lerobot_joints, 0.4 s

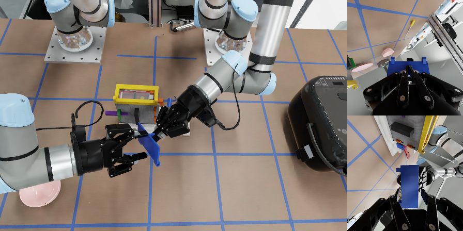R joints 89 -54 69 -57 -28 96, 614 -18 261, -33 90 -29, -58 6 81, 66. L joints -95 -115 -122 32 48 -132, 590 9 254, 62 -72 -30, 75 43 50, 8. Camera 826 17 823, -47 7 -88, 2 100 7
{"right_j1.pos": 88.8, "right_j2.pos": -53.6, "right_j3.pos": 69.3, "right_j4.pos": -56.6, "right_j5.pos": -27.9, "right_j6.pos": 95.7, "right_grip.pos": 75, "left_j1.pos": -94.5, "left_j2.pos": -114.7, "left_j3.pos": -121.7, "left_j4.pos": 32.5, "left_j5.pos": 48.0, "left_j6.pos": -131.6, "left_grip.pos": 9}

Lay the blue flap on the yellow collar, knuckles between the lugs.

{"right_j1.pos": 85.8, "right_j2.pos": -52.3, "right_j3.pos": 64.9, "right_j4.pos": -50.1, "right_j5.pos": -30.2, "right_j6.pos": 91.8, "right_grip.pos": 76, "left_j1.pos": -95.7, "left_j2.pos": -106.6, "left_j3.pos": -126.7, "left_j4.pos": 25.2, "left_j5.pos": 55.0, "left_j6.pos": -113.0, "left_grip.pos": 0}
